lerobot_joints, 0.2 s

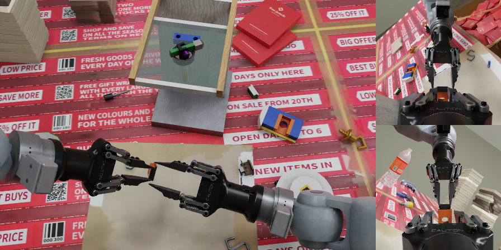R joints 10 33 -79 108 24 32 15, 437 45 148, 38 92 7, 76 -35 55, 41. L joints -15 -25 44 -108 -27 -5 55, 435 61 164, 10 -77 -64, -76 35 -54, 21. Camera 126 24 840, 51 -6 -86, -11 -99 0
{"right_j1.pos": 9.5, "right_j2.pos": 33.4, "right_j3.pos": -78.5, "right_j4.pos": 107.9, "right_j5.pos": 23.8, "right_j6.pos": 32.2, "right_j7.pos": 14.5, "right_grip.pos": 40, "left_j1.pos": -14.5, "left_j2.pos": -24.7, "left_j3.pos": 44.2, "left_j4.pos": -108.4, "left_j5.pos": -27.2, "left_j6.pos": -5.5, "left_j7.pos": 55.0, "left_grip.pos": 21}

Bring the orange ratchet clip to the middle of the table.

{"right_j1.pos": 8.4, "right_j2.pos": 33.6, "right_j3.pos": -77.0, "right_j4.pos": 107.9, "right_j5.pos": 24.0, "right_j6.pos": 31.5, "right_j7.pos": 14.0, "right_grip.pos": 41, "left_j1.pos": -14.5, "left_j2.pos": -24.7, "left_j3.pos": 44.2, "left_j4.pos": -108.4, "left_j5.pos": -27.2, "left_j6.pos": -5.5, "left_j7.pos": 55.0, "left_grip.pos": 6}
